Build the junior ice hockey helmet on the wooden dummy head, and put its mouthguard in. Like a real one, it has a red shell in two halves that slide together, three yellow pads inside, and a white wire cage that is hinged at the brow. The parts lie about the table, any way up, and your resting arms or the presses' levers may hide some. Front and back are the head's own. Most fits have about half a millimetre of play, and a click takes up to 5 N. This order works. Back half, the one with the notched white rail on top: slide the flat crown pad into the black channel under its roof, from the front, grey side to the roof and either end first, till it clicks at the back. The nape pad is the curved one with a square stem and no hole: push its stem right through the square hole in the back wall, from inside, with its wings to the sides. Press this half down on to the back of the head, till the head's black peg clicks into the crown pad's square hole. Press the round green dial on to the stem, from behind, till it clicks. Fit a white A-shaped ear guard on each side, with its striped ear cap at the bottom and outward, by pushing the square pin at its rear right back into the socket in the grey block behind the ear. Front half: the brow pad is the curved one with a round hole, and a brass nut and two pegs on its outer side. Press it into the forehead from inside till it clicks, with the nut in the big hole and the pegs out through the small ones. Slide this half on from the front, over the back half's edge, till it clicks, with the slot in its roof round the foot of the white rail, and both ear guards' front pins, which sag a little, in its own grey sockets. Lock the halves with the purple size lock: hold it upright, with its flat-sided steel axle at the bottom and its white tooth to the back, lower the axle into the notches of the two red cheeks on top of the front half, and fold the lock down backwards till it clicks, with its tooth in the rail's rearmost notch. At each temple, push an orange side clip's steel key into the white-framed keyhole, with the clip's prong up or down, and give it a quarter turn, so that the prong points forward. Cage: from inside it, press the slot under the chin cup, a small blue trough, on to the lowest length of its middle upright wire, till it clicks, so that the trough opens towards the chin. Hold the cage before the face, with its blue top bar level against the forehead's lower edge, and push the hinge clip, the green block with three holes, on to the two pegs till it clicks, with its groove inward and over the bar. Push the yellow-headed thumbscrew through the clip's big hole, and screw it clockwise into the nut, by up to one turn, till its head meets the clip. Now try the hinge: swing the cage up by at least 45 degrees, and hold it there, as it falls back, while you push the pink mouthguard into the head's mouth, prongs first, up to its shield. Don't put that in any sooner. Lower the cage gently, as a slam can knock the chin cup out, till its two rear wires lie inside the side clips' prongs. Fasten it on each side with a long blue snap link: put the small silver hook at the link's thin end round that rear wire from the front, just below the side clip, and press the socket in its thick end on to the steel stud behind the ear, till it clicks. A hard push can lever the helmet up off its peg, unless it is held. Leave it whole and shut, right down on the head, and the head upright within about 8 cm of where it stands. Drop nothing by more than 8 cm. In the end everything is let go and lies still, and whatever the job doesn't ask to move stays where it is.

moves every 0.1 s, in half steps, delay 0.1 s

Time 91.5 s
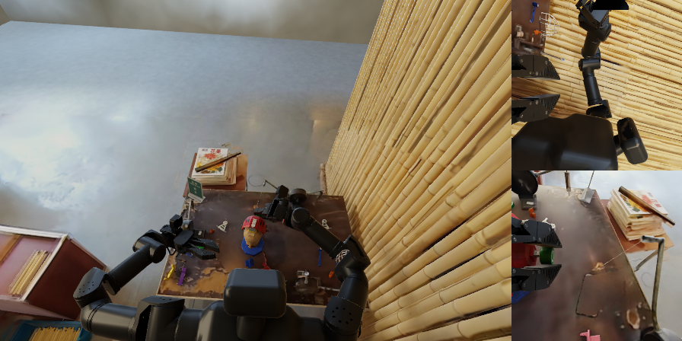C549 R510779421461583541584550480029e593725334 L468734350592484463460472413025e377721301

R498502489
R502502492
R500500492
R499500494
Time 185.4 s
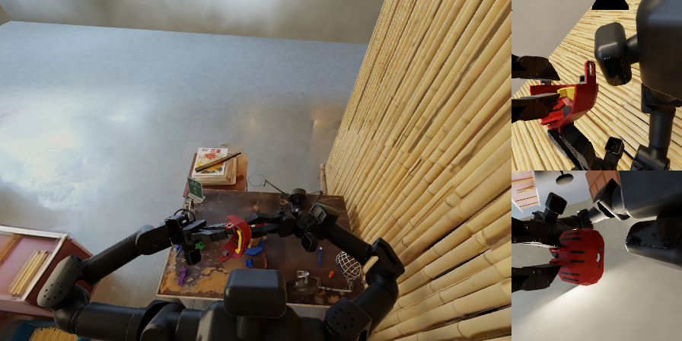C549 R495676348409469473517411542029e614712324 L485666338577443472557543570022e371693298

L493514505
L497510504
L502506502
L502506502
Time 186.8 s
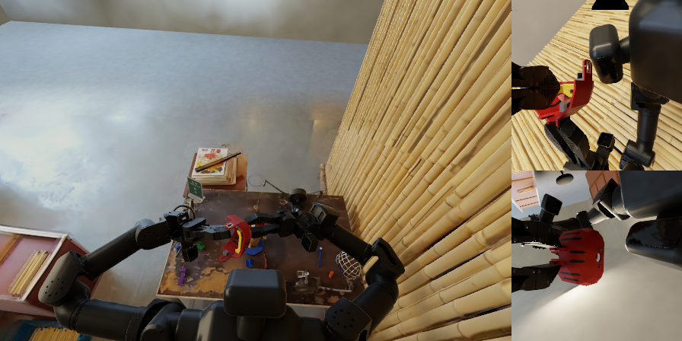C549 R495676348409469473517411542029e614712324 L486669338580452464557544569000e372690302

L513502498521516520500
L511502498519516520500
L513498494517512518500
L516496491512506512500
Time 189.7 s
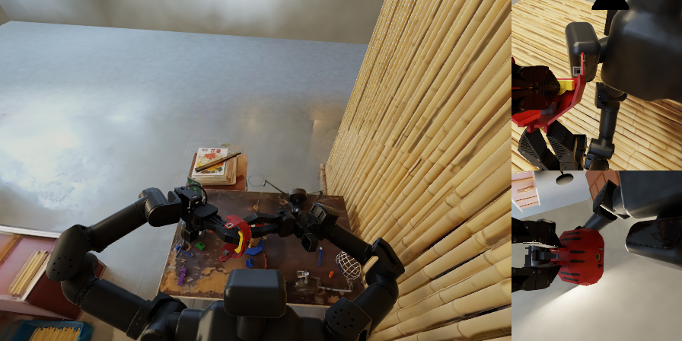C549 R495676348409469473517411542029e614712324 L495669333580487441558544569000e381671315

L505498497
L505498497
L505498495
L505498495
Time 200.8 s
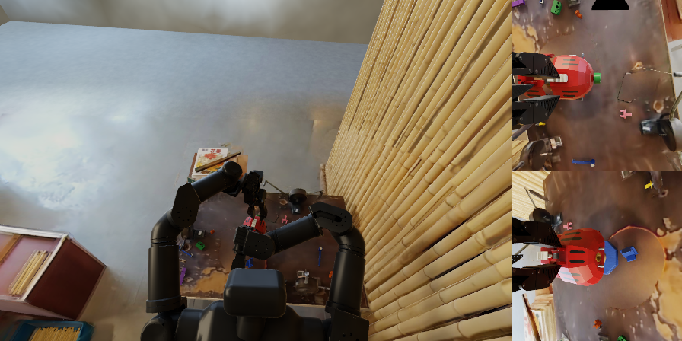C549 R501757384515583553403500526029e574674348 L509749399506600495597493477029e444669351

L492500509505504507500
L493500505505504507500
L493500507505504505500
L493500507505502505500e493506503
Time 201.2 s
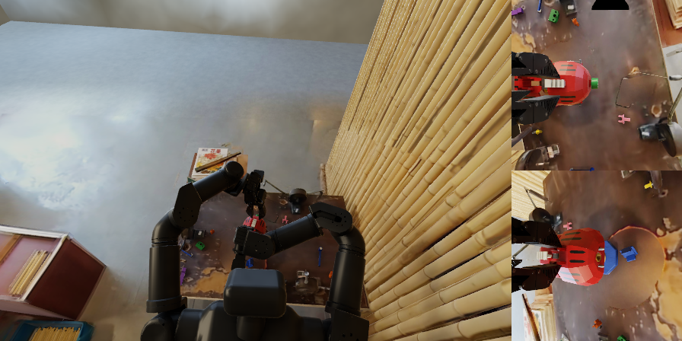C549 R501757384515583553403500526029e574674348 L507749401501600498597498474029e445669351

Le493508503
L505500495
L505498497
hold
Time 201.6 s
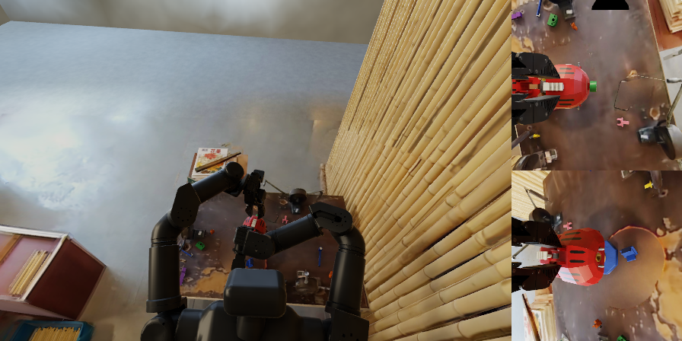C549 R501757384515583553403500526029e574673347 L506749401499600500597500474029e444670351

hold
L503500496
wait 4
L500514500
L500528500
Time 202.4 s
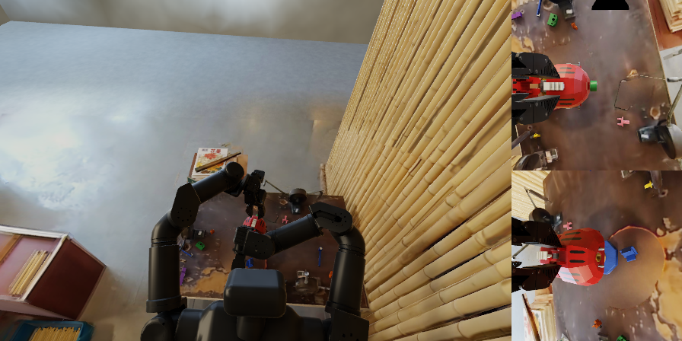C549 R501757384515583553403500526029e574673347 L507749401500600500596500474029e444670352

L498530498
L498524498
L498522500
L496520499
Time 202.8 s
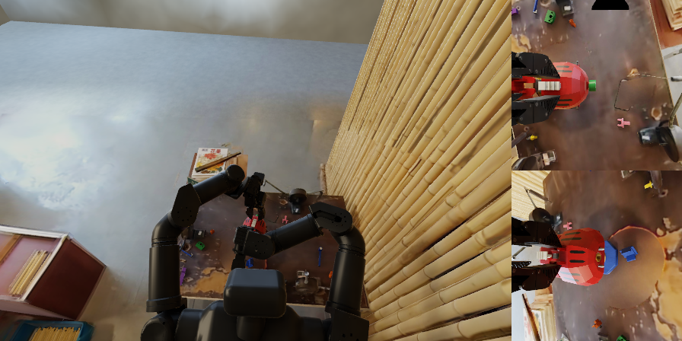C549 R501757384515583553403500526029e574673347 L507754401500600500596500474029e443671352

L496518499
L498514500
L498516498
L498518498
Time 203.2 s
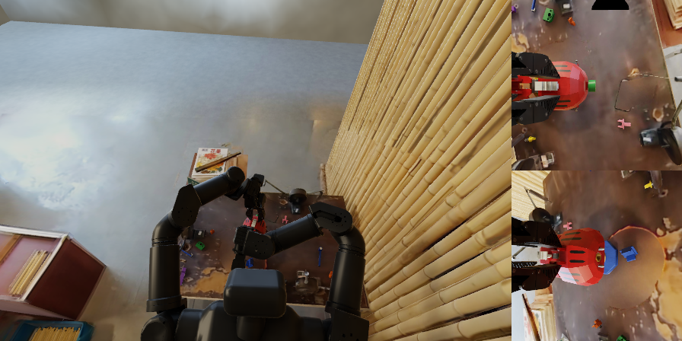C549 R501757384515583553403500526029e574673347 L507757401500600500596500474029e443673352

L498516500
L498508500
L498504500
L498502500500500500470
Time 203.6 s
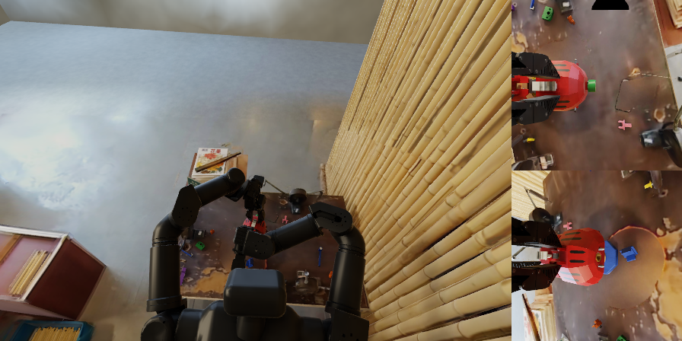C549 R501757384515583553403500526029e574673347 L507759401500600500596500474029e443673353

L498502500500500500470
L498502502500500500479
L500502500500500500484
L500502500500500500484
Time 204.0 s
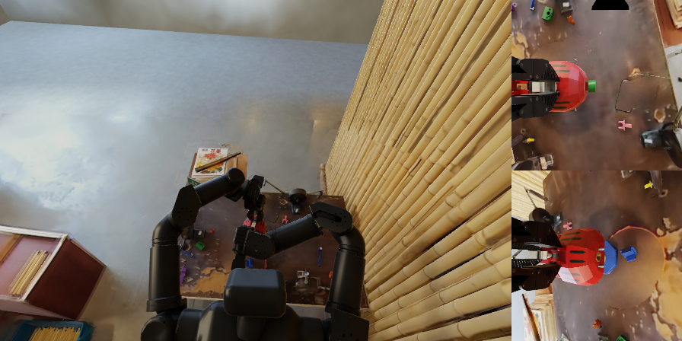C549 R501757384515583553403500526029e574674347 L506759401500600500596500474017e443674353

L500502500500500500484
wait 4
R501502506
R504506511
R506508511
R506504509
R503502507
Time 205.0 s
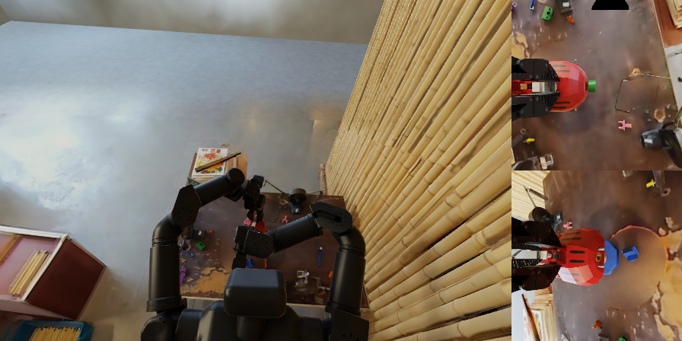C549 R502758385515583553403500526029e574674347 L506759401500600500596500474017e443674353

R501500504
hold
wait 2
R502500502500502502490
hold
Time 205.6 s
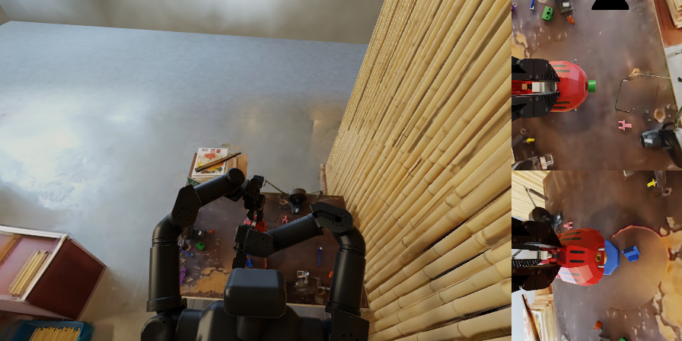C549 R502758386515583553403500526029e574674347 L506759401500600500596500474017e443674353

R501498504
R501498506
R503500507
R503500507
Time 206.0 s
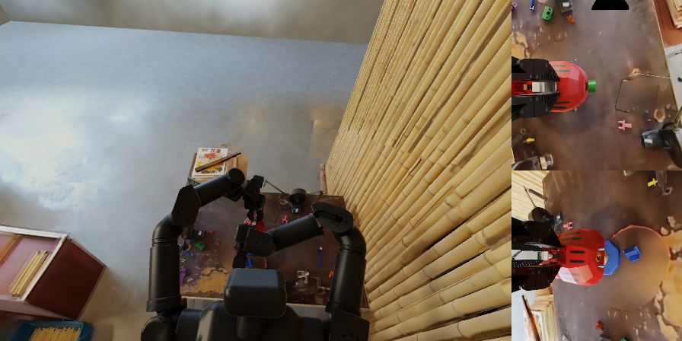C549 R502758386514583553404500526029e575674347 L506759401500600500596500474017e443674353

R502500509
R502500511
R502498509
R500500500500500500490
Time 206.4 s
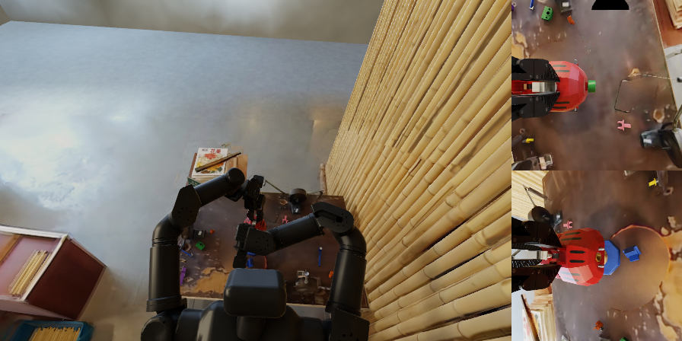C549 R502758387514584553403500526029e575674347 L506759401500600500597500474017e443674353

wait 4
R500500498
R499500496
R499498494
R500494492502502500490
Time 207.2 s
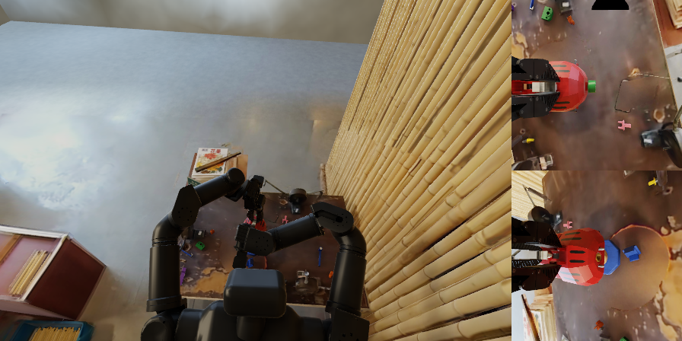C549 R502758386514584553403500526029e575674347 L506759401500600500596500474017e443674353

R499496494
R498498498
hold
hold
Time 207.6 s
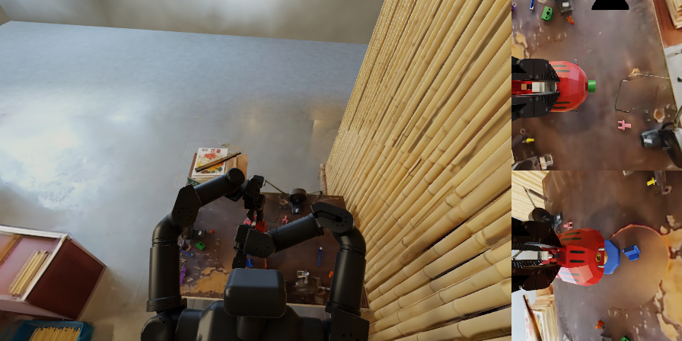C549 R502758386514583554404499527029e575674347 L506759401500600500596500474017e443674353

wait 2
R500500500
R502500502498500502490
R501500504
R501500506
R501502506
R501502506
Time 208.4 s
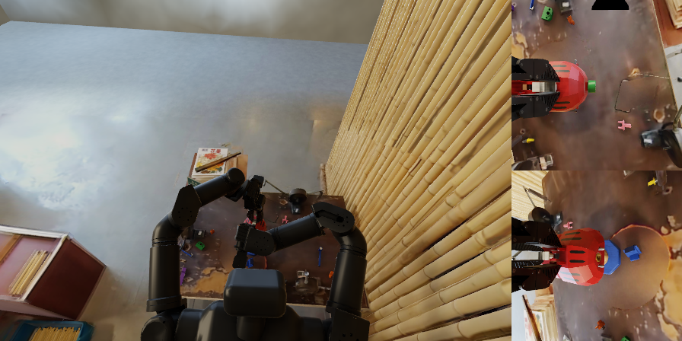C549 R502758387514584553404499527029e575674347 L506759401500600500596500474017e443674353

R501502506
R501502504
hold
hold
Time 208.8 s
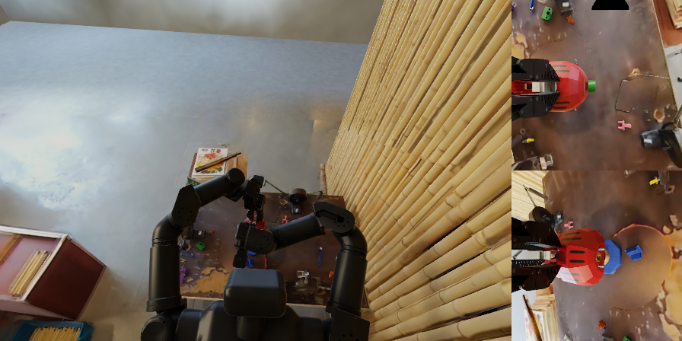C549 R502757388514584553404499527029e576674347 L506759401500600500596500474017e443674353

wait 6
R502502500
R502500500
R503500505
R503500507
R505500507
R505502507
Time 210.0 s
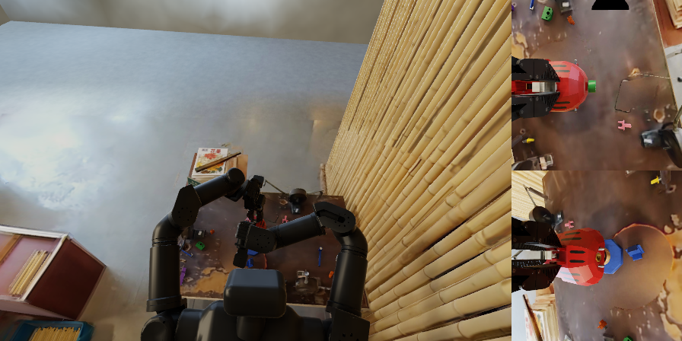C549 R502757388513584553404499526029e576674347 L506759401500600500596500474017e443674353

R505502507
R500500500
hold
R500500498
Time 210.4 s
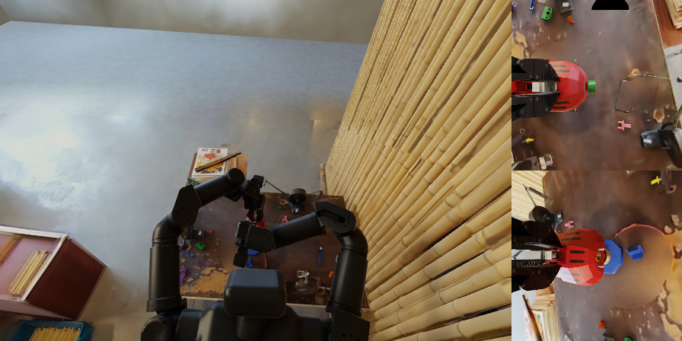C549 R502757389513584553404499527029e576674347 L506759401500600500597500474017e443674353

hold
hold
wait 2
R499500496
R497500493
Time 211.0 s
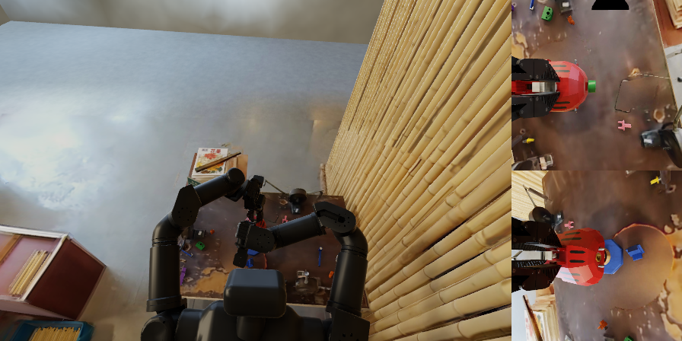C549 R503757389514584553404499527029e576674347 L506759401500600500596500474017e443674353

R498500491500498498490
R497498493
R498496498
R500496502
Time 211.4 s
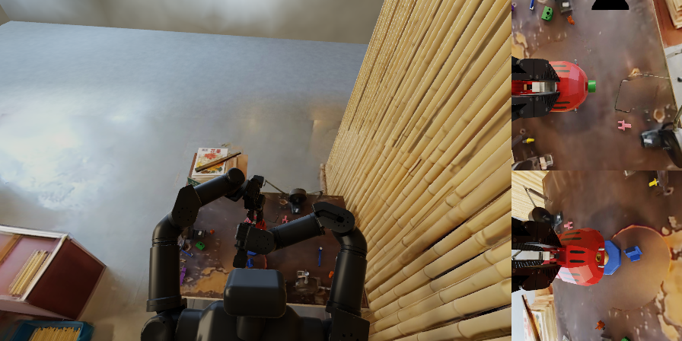C549 R502758387514584553404500526029e576674347 L506759401500600500596500474017e443674353

R499496504
R500496502
R500496502
R500496502
R500496502
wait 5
R500502502502500498490
R502504502504500499490
R502504502
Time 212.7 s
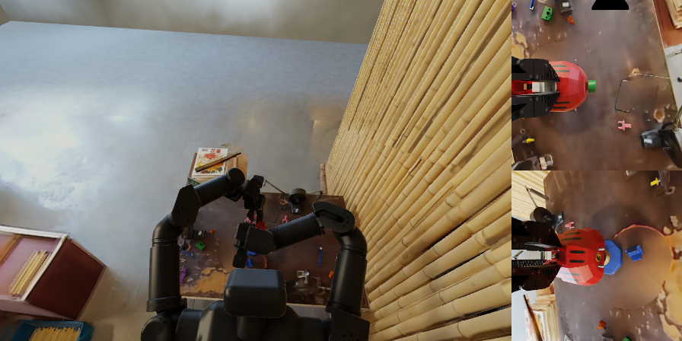C549 R502757388514583554404500526029e575674347 L506759401500600500596500474017e443674353

hold
R499500504
R501500504
R501500506
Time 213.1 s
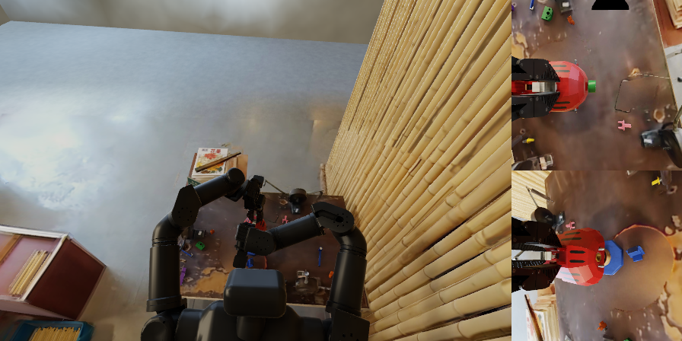C549 R503757388515583554404500526029e575674347 L506759401500600500596500474017e443674353

R501500506498500502490
R501500506
R501498506
R501500504
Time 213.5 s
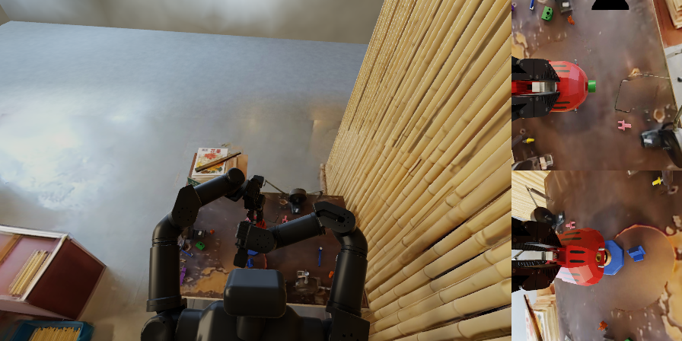C549 R503757389514583554403500526029e576674347 L506759401500600500596500474017e443674353

R501500506
R501500504
hold
hold
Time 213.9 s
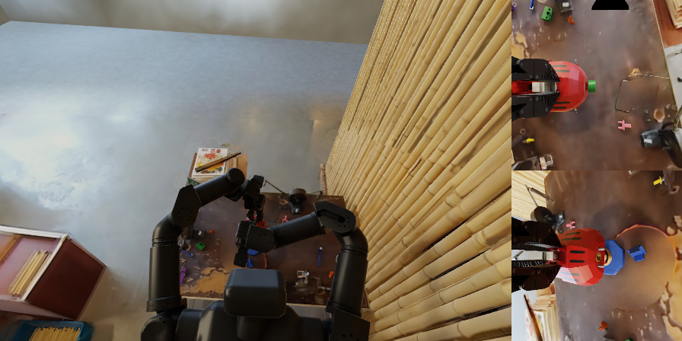C549 R503757389514583553403499526029e576674347 L506759401500600500597500474017e443674353

hold
L498502498
R500500502 L499502496498502502490
R500500508 L499502496
R502500513 L499502496
R502500511 L499502496
R501500506 L499502496
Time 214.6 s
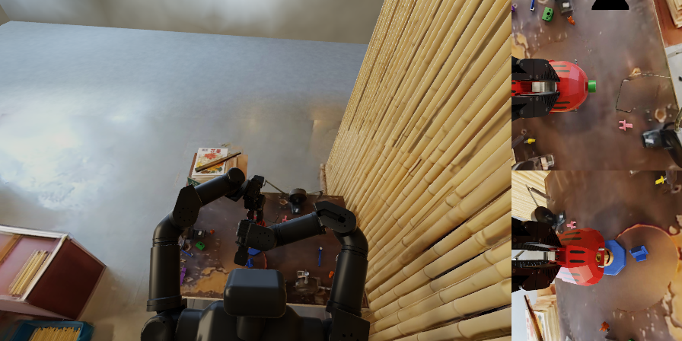C549 R503757391514583553404500526029e577674347 L506759401500600499596500473017e444674353

R501500506 L497502495
R501500506 L497502493
R500500508 L497502493
R500500508 L499502494
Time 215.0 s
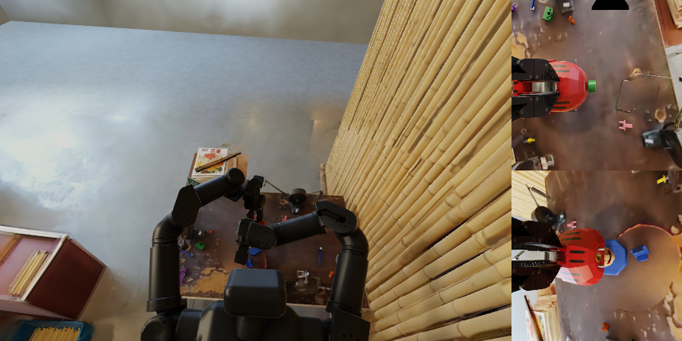C549 R504757392514583553404499526029e577674347 L506759401500600500596500474017e443674353

R501500506 L499502496
R501500506 L499502496
R501500506 L499502496
R501498504 L499502494
